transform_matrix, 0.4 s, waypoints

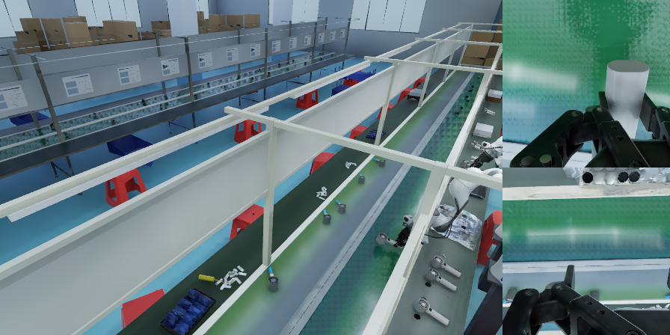R 345 -273 393, 45 1 -89, 2 100 2, 88. L 577 392 49, 39 9 -92, -24 97 0, 35. Camera 415 2119 1449, 54 -68 -49, -78 -62 0
right matrix: -0.893 0.023 0.450 0.345 0.032 0.999 0.011 -0.273 -0.450 0.024 -0.893 0.393; gripper: 0.088
left matrix: -0.890 -0.238 0.390 0.577 -0.219 0.971 0.092 0.392 -0.400 -0.004 -0.916 0.049; gripper: 0.035

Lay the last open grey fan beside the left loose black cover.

left matrix: -0.919 -0.104 0.381 0.467 -0.102 0.994 0.025 0.511 -0.382 -0.016 -0.924 0.058; gripper: 0.000
